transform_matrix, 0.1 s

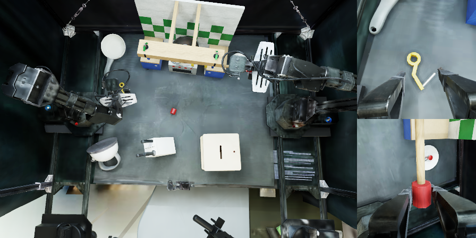R 115 -220 291, 36 12 -92, 93 -10 35, 24. L 106 296 51, 74 9 -66, 15 -99 4, 41. Camera -200 22 1029, 18 1 -98, 2 -100 -1
right matrix: 0.046 0.931 0.362 0.115 0.988 -0.097 0.124 -0.220 0.151 0.352 -0.924 0.291; gripper: 0.024
left matrix: 0.651 0.153 0.743 0.106 0.129 -0.988 0.090 0.296 0.748 0.037 -0.663 0.051; gripper: 0.041

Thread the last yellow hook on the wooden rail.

right matrix: 0.046 0.931 0.361 0.115 0.988 -0.097 0.124 -0.220 0.151 0.351 -0.924 0.291; gripper: 0.000
left matrix: 0.654 0.180 0.735 0.108 0.112 -0.984 0.141 0.307 0.748 -0.010 -0.664 0.043; gripper: 0.042
